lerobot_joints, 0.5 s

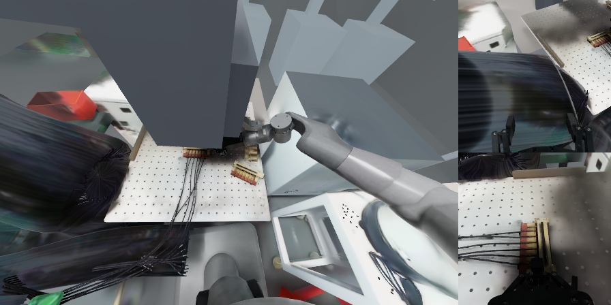R joints 44 34 -65 -77 37 8 45, 448 38 43, 8 88 -47, 100 -10 -1, 0. L joints 75 51 -83 -97 -48 19 -71, 257 528 231, 71 -39 -58, -49 -87 -1, 70. Camera 175 37 453, 51 -14 -85, -10 -99 11
{"right_j1.pos": 44.4, "right_j2.pos": 34.3, "right_j3.pos": -65.0, "right_j4.pos": -77.3, "right_j5.pos": 36.6, "right_j6.pos": 8.4, "right_j7.pos": 45.2, "right_grip.pos": 0, "left_j1.pos": 75.4, "left_j2.pos": 51.0, "left_j3.pos": -82.8, "left_j4.pos": -96.6, "left_j5.pos": -47.7, "left_j6.pos": 19.1, "left_j7.pos": -70.7, "left_grip.pos": 100}

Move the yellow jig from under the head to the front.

{"right_j1.pos": 43.7, "right_j2.pos": 35.8, "right_j3.pos": -64.8, "right_j4.pos": -78.8, "right_j5.pos": 36.7, "right_j6.pos": 8.3, "right_j7.pos": 44.3, "right_grip.pos": 73, "left_j1.pos": 75.4, "left_j2.pos": 51.0, "left_j3.pos": -82.8, "left_j4.pos": -96.6, "left_j5.pos": -47.7, "left_j6.pos": 19.1, "left_j7.pos": -70.7, "left_grip.pos": 100}
